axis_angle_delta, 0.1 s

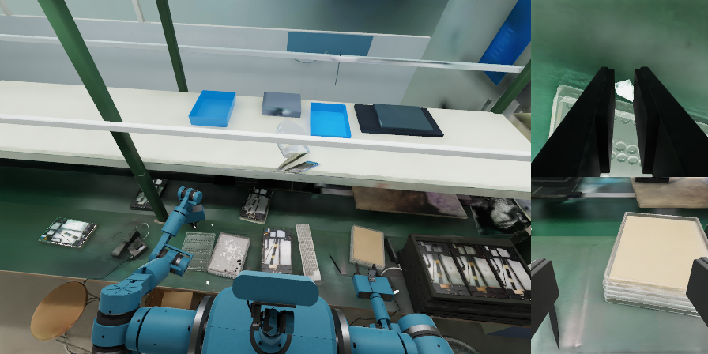R 387 -429 140, 94 -2 -34, -2 -100 2, 72. L 581 450 40, -1 0 -100, 33 -95 0, 10. Camera -111 16 1252, 67 4 -74, 8 -100 2

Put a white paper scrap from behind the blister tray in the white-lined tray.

right position: 0.0 0.0 0.0; rotation: -0.60 0.00 0.80 0.1
left position: -2.4 -3.5 1.8; rotation: 0.00 -0.01 -1.00 3.6; gripper: 0.0
